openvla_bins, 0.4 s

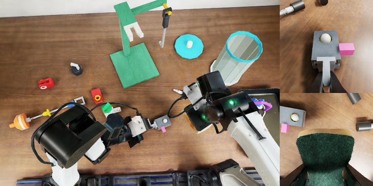R 188 76 767, -10 18 98, 84 -51 18, 42. L 34 129 876, 83 -14 54, 38 86 -35, 9. Camera 890, -1 -36 -93

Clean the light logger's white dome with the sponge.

85 126 146 134 127 139 96 128 128 128 128 128 128 0
